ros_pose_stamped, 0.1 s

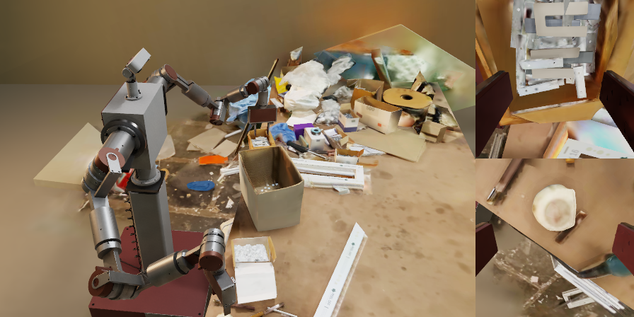R 438 -632 141, 4 2 -100, 55 -83 0, 83. L 508 480 132, -1 0 -100, 97 26 -1, 62. Camera 584 -1497 1311, -9 82 -56, 99 10 0
right_pose: {position: {x: 0.4383, y: -0.6319, z: 0.1408}, orientation: {x: -0.957, y: -0.287, z: -0.025, w: 0.005}}
right_gripper: {position: 0.0830}
left_pose: {position: {x: 0.5077, y: 0.4799, z: 0.1319}, orientation: {x: -0.610, y: -0.793, z: 0.003, w: 0.002}}
left_gripper: {position: 0.0625}

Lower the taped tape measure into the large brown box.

right_pose: {position: {x: 0.4390, y: -0.6337, z: 0.1420}, orientation: {x: -0.958, y: -0.286, z: -0.026, w: 0.005}}
right_gripper: {position: 0.0836}
left_pose: {position: {x: 0.5084, y: 0.4792, z: 0.1865}, orientation: {x: -0.609, y: -0.793, z: 0.002, w: -0.003}}
left_gripper: {position: 0.0617}
